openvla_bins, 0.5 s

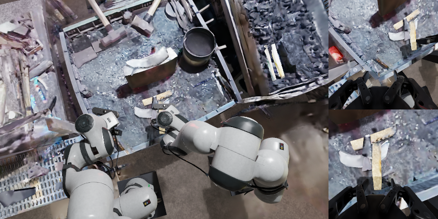R 1 74 1225, -1 9 100, 100 -4 1, 76. L -286 118 1038, 0 19 98, 98 18 -3, 84. Camera 1304, 0 -18 -98

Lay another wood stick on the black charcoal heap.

128 129 134 128 128 128 216 128 128 128 128 128 128 237
